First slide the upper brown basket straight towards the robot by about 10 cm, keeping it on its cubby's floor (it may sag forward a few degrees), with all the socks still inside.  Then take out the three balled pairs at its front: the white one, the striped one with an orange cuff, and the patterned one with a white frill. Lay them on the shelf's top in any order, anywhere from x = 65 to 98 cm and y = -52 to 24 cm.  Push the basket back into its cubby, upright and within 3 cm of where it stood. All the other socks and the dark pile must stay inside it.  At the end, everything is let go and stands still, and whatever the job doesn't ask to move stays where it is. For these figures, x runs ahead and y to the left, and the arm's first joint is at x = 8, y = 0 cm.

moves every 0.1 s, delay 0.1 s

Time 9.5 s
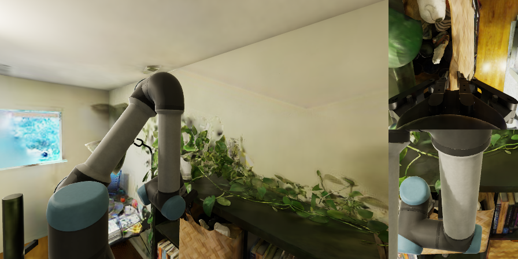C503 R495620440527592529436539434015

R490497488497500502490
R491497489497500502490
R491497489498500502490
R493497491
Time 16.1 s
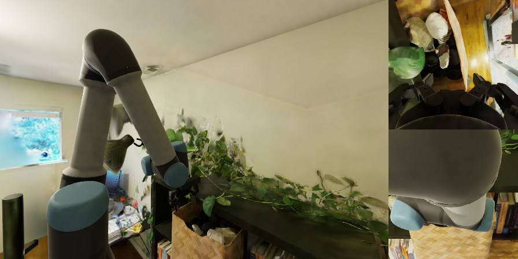C503 R494601429514598515419520445085

R555523481492537511500
R570530473489547514500
R578535465487554515500
R578536460485555514500
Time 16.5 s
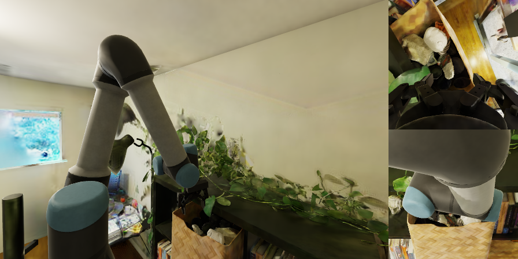C503 R505605425509599506406511468085

R570534460486550512500
R554527466488540510500
R535519475492527507500
R520512484495516504500
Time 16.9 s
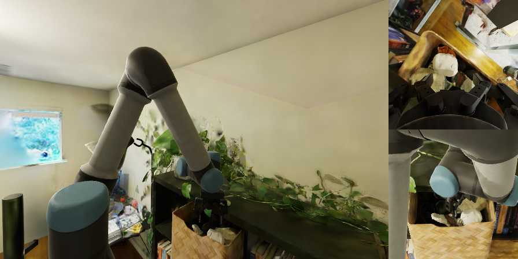C503 R522612417499600493400500508085

R510507491497508502500
R504505495499504501500
R502503497
R501503498
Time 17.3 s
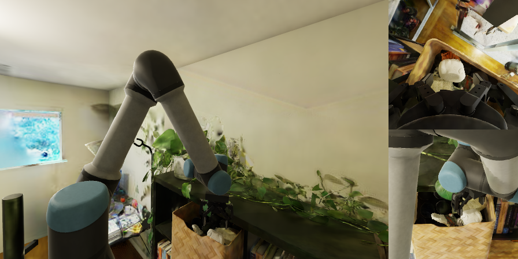C503 R526614414496599491402498518085

R500502499
hold
hold
hold
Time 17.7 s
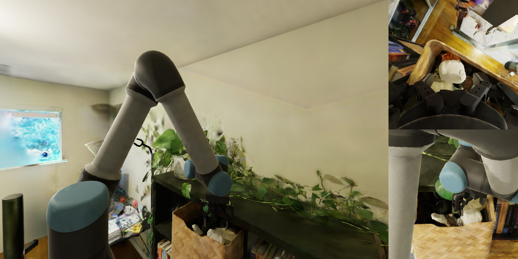C503 R526615414496599491402497519085

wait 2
R500506500
R501511500
R500513499
R500517499
R500518498
R499515498
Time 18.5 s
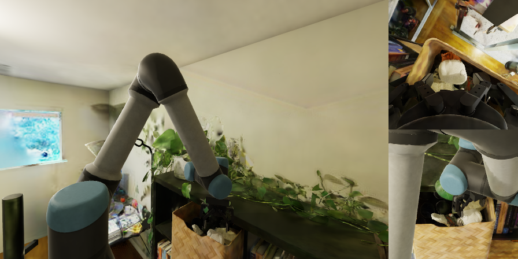C503 R526618414496599491402498519085

R499515498
R499515498
R499513499
R499513499
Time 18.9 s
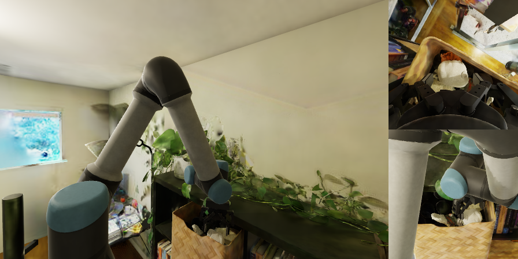C503 R526621413496599491402498519085

R499512499
R499512498
R499510498
R499509498
